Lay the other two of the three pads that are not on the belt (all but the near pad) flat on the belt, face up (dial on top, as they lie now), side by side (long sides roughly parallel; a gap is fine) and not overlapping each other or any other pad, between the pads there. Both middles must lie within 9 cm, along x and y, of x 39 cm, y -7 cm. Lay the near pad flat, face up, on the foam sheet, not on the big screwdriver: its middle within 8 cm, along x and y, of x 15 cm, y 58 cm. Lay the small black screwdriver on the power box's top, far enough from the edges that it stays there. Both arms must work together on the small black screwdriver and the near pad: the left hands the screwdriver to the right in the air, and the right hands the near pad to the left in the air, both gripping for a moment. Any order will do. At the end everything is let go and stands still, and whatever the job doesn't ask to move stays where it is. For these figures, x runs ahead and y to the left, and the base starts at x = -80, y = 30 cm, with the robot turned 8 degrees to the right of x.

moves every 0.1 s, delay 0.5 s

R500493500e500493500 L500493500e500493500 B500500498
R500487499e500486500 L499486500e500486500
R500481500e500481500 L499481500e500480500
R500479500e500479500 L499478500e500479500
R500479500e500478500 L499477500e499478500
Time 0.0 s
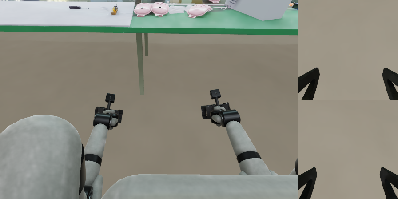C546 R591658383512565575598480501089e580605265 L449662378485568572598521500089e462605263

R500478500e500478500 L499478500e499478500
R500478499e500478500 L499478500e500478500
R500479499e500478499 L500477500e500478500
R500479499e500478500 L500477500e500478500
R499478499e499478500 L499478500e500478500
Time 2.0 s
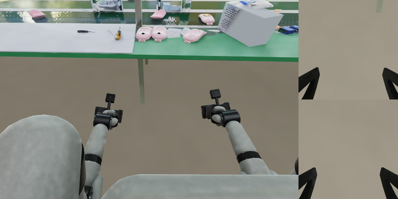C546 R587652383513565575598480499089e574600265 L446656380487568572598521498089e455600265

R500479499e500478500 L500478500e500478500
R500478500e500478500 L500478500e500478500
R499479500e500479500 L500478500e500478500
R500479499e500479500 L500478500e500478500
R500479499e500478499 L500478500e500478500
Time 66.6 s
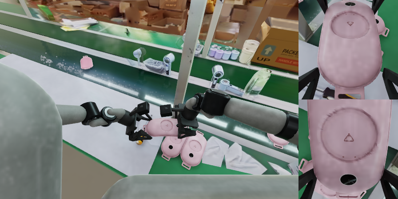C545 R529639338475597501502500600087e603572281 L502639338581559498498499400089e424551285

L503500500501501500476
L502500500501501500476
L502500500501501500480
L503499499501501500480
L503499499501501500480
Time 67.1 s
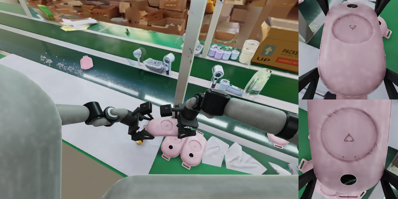C545 R529639338475597501502500600087e603572281 L503639339581559498499499400089e425552286

L502500499
L502499500
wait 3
R500499499500500501514
hold
hold
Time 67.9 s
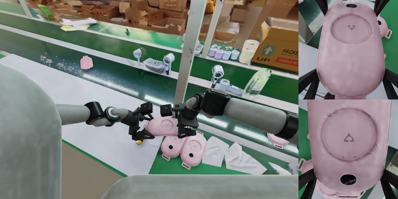C545 R530639338475597501502499600087e603572281 L504640339581559498498499400086e425552286

L501497501
L499498501
hold
R503487501
R506476500
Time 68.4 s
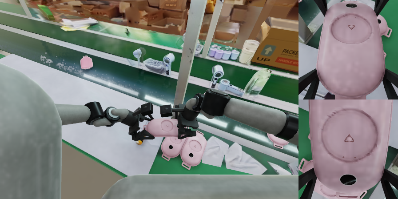C545 R529639338475597500502500600088e603572281 L504640339580560498497500400086e425552286

R508469500 L483501504500495501490
R510469501 L468503508500491501490
R514471503 L459504508500489501490
R511482503 L472504505500493501490
R507493503 L473503506500493501490
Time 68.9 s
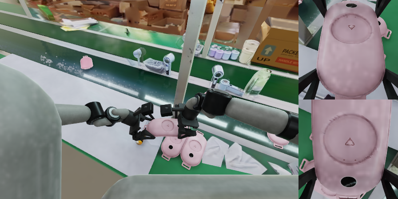C545 R529637337474597501501499600089e604571281 L505639339581559497497500400086e425552286

R504499501 L468501509500491500490
R504500500e500490503 L461502510500489500490
R504500500e500488503 L471503506500493501490
R505499504 L472503505500493501490
R503500503 L469501507500491500490
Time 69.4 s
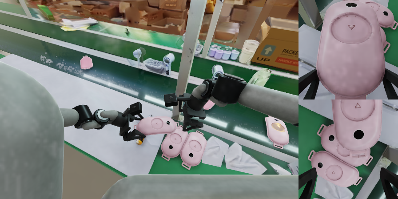C545 R531624338473596501500499600089e608563281 L493641341580560507508500400086e422550282

L462502509500490500490
L470503506500493501490
L472503505500493501490
L470501506500492500490
Re499490503 L462502509500490500490
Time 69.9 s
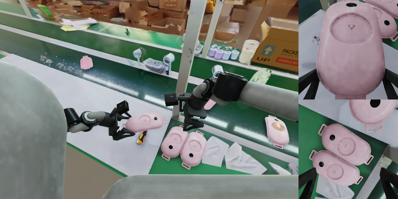C545 R532624337473596501501499600089e608561281 L480642344579559517522500402086e419550279

Re499490503 L470503505500493501490
R501498502 L472503503500493501490
R501498502 L470502505500492500490
L462502508500490501490
L471501504500493501490e495502492
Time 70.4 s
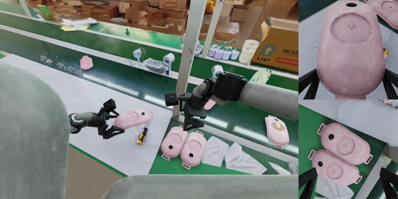C545 R532624337474597501501499600089e608560282 L466643349575559529536500407086e418550276

L474506503500494501490e496507494
L473512502498493500490
Re499491503 L469517500497493501490
Re499490503 L482509500499496500490
L498510501
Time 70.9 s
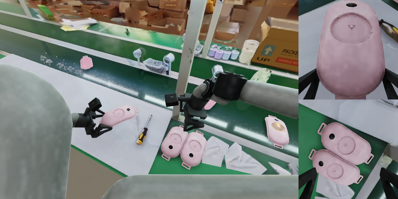C545 R532624337474597501501499600089e608558282 L451644353570560540549501413086e416550274

L504514501
L503518500
L501515498
L501509499
L502507499
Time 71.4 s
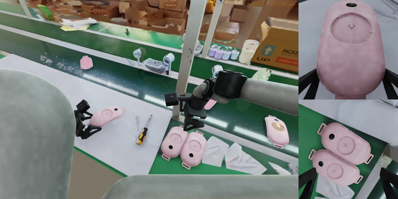C545 R532624338474597501501499600089e608556282 L438649354564561546558501419086e415554273

Re499492503 L502507499
Re499492503 L501508499
R500498501 L501508499
R500498502 L501506499
L502504499
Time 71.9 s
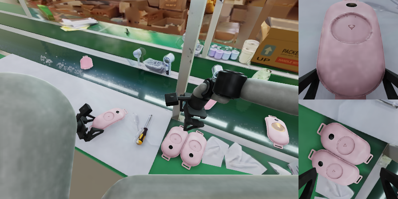C545 R532624338474597501501499600089e608556283 L439655355565560547558500419086e417560275

L502502500
L501501500500501501514
L501500499500501501505
L501500499500500500505
hold
